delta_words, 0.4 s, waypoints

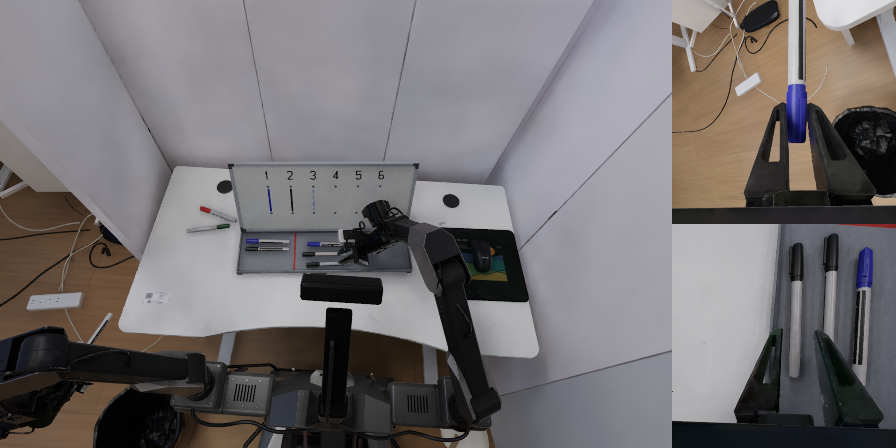R 42 995 476, -71 71 -5, -7 1 100, 24. L -617 979 184, -20 67 71, 81 52 -27, 15. Camera 1059, 2 86 51, 100 -3 0

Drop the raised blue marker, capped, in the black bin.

R right 0 open 1 L left 23 down 56 near 108 tipnear 6 ccw 18 tipright 3 close 15
